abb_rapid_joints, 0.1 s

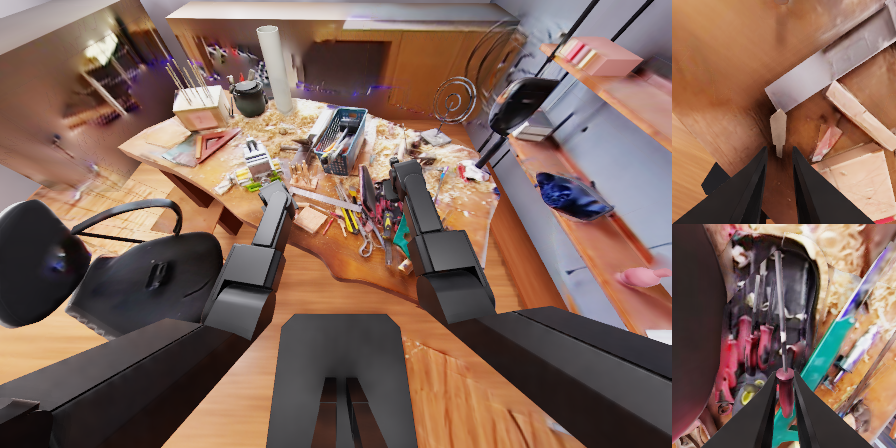R joints -27 0 8 -69 10 1 84, 626 -195 67, 22 -20 -95, 11 -97 23, 16. L joints 22 -1 -9 68 5 43 -81, 574 210 16, 13 7 -99, 57 -82 2, 24. Torso joints 40. Base. Camera 216 24 596, 50 0 -87, 0 -100 0
T_ROB_R: MoveAbsJ [-26.7,0.2,7.6,-69.3,9.8,0.8,84.3], vmax, fine, tool0;
T_ROB_R: g_MoveTo 16.1;
T_ROB_L: MoveAbsJ [22.0,-0.6,-9.1,68.4,5.4,42.7,-80.6], vmax, fine, tool0;
T_ROB_L: g_MoveTo 23.5;
Set_torso [40.0];
Set_base [0.0,0.0,0.0];

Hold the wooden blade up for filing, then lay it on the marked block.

T_ROB_R: g_MoveTo 0.0;
T_ROB_L: MoveAbsJ [21.9,-0.7,-9.3,67.8,5.9,42.8,-79.8], vmax, fine, tool0;
T_ROB_L: g_MoveTo 24.0;
